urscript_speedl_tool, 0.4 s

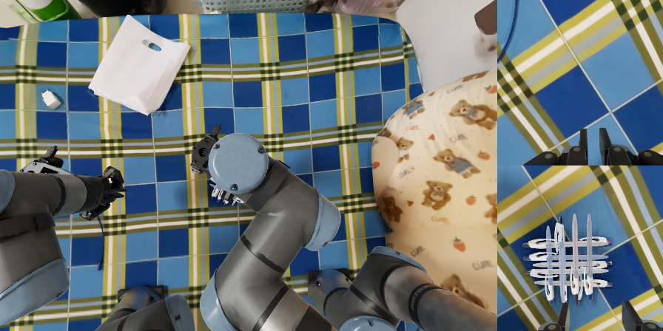R -8 560 29, -1 100 0, 46 0 89, 51. L -332 563 -17, -1 100 0, 46 0 89, 15. Camera 718, 3 99 10, 100 -3 0

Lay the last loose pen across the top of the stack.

halt
